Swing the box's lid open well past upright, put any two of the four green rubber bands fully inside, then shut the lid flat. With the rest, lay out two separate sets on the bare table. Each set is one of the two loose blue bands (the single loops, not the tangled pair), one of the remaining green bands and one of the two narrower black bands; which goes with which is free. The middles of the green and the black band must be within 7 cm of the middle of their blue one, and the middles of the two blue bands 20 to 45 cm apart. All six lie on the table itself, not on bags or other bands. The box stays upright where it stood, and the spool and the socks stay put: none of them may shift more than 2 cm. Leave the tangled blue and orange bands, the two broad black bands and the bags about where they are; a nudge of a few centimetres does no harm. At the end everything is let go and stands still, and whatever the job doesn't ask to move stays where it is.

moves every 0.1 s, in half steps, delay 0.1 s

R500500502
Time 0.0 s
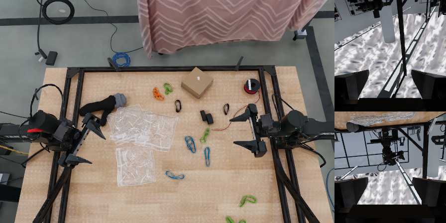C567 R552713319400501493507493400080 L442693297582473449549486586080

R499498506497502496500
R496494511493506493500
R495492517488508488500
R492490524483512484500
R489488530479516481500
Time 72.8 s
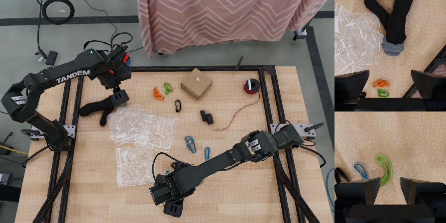C567 R504754272491599494476492403035 L448730370513599509453498588079

hold
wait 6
R501500504500504500500
R506498513500514498500
R514496526497526496500
R523494541497540496500
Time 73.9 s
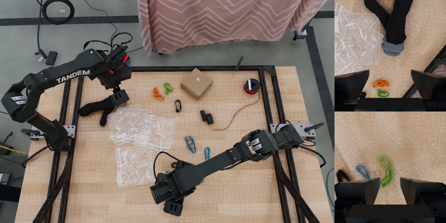C567 R505754273492600495470493405035 L448730370513599509453498588079

R529496552497550494500
R538498561497558494500
R545498566497564494500
R554500568497570494500
R561502567497572492500
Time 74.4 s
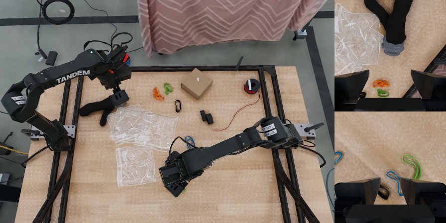C567 R514753288494600497429493429035 L448730370513599509453498588079

R565506564497570492500
R566508560499568494500
R565510552499562496500
R560510543499554496500
R550510536499546496500
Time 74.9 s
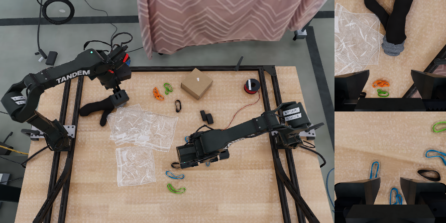C567 R530754303497600499402497480035 L448730370513599509453498588079

R539508526500534498500
R525506514500520498500
R511502504500508500500
hold
hold
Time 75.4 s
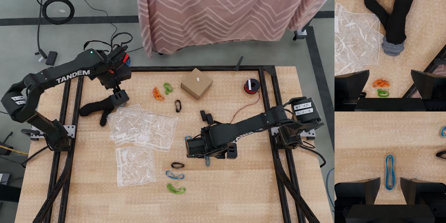C567 R537755308499600500400499501035 L448730370513599509453498588079

hold
hold
R498518500
R498538500
R500542502
R500532500
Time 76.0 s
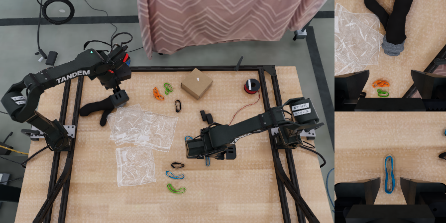C567 R536759308498600500400498501035 L448730370513599509453498588079

R500522498
R502518500
R500510500500500498465
R502506500500500498465
R500502500500500500478
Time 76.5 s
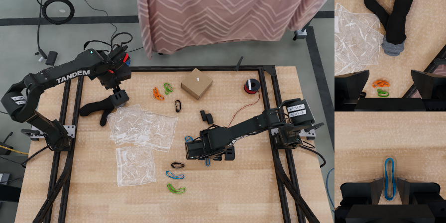C567 R537764308498600500400498501020 L448730370513599509453498588079

R502502500500500500484
R502502500500500500484
R502502500500500500484
R502486502
R502468500
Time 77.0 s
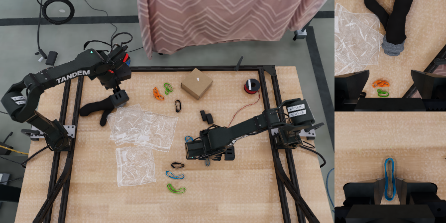C567 R536764308498600500400498501017 L448730370513599509453498588079

R498448500
R500440500
R500448500
R502462500
R500480500
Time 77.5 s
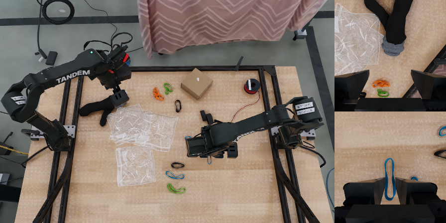C567 R537752308499600500400499501017 L448730370513599509453498588079

R498492498
hold
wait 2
R493498505500504500490
R477496518500512500490
R453490536498524502490
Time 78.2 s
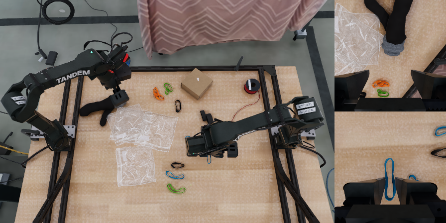C567 R535751309498600500400498503017 L448730370513599509453498588079

R432486556499536506490
R417484578499544506490
R413484599499552506490
R414486621499556506490
R422488634499560506490
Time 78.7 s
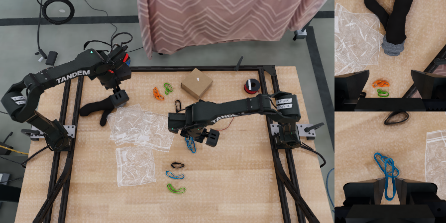C567 R517748328494600501408494538017 L448730370513599509453498588079

R434492646499560508490
R449494650499558508490
R465498647499554506490
R481500635499548506490
R492504613499542506490
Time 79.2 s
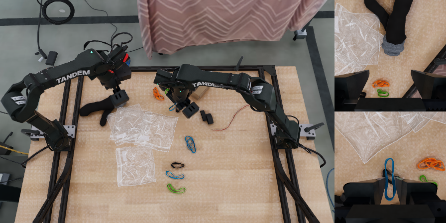C567 R505747365490599505438490578017 L448730370513599509453498588079

R498504585501532504490
R500502551500518502490
R501500518500506500490
hold
hold
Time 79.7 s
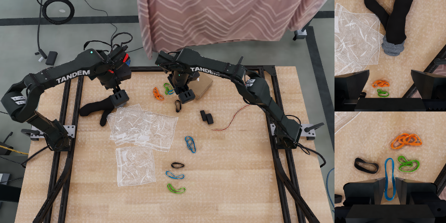C567 R505748380489599507454489588017 L448730370513599509453498588079

hold
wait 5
R498520500
R498540502
R500554500
R500556500
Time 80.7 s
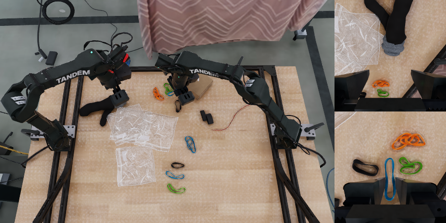C567 R505753380489599507454489588017 L448730370513599509453498588079

R500546500
R498536500
R500518500500500500514
R500506500500500500509
R500500500500500500507
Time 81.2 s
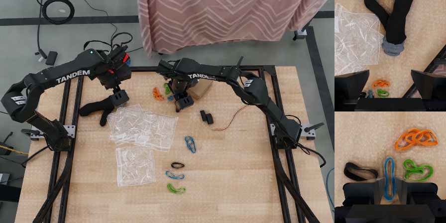C567 R505762380489599507454489588022 L448730370513599509453498588079

hold
hold
hold
R502480500500500500505
R502460500500500500505
R500434500500500502537
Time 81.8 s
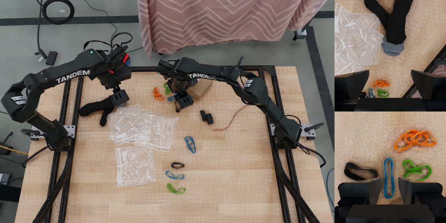C567 R505760380489599507454488588028 L448730370513599509453498588079

R502420500500500500534
R502432500500500500538
R502452500500500500520
R500478500500500500510
R500492500
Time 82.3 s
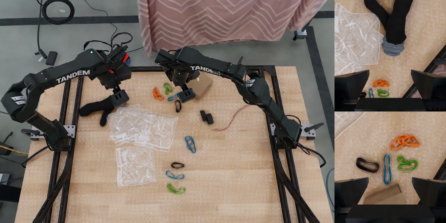C567 R505745380489599507454489588079 L448730370513599509453498588079

hold
hold
hold
R506492497
R521470491
R542442481500500502500
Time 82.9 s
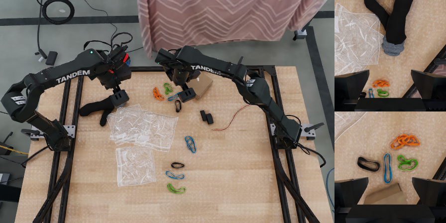C567 R506743380489599507454489588079 L448730370513599509453498588079

R560422470503500504500
R579416461503500504500
R586418458503500504500
R590428455501500504500
R584444458
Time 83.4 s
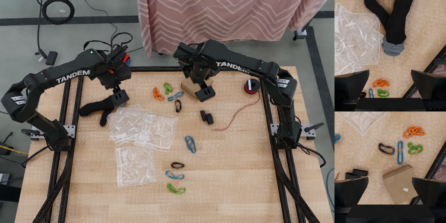C567 R522723371486599509454486588079 L448730370513599509453498588079

R570462467501500504500
R545478479
R519492491
R504498499
hold
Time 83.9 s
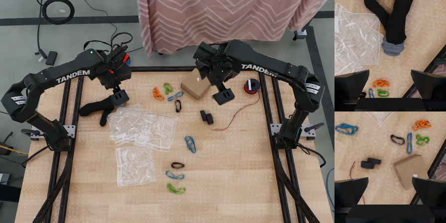C567 R534716365484598509455484588079 L448730370513599509453498588079

hold
hold
hold
hold
hold
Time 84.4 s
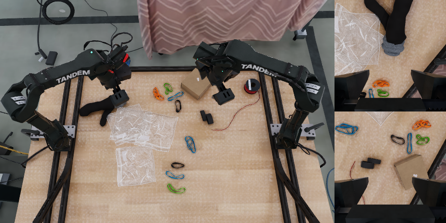C567 R534716365484598509455484588079 L448730370513599509453498588079

hold
hold
hold
hold
hold
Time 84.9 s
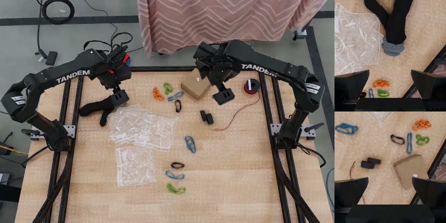C567 R534716365484598509455484588079 L448730370513599509453498588079

hold
hold
hold
hold
hold
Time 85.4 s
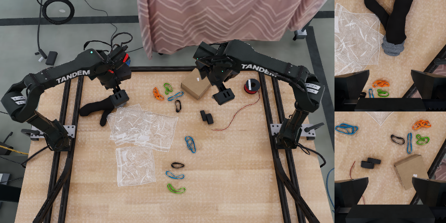C567 R534716365484598509455484588079 L448730370513599509453498588079

done
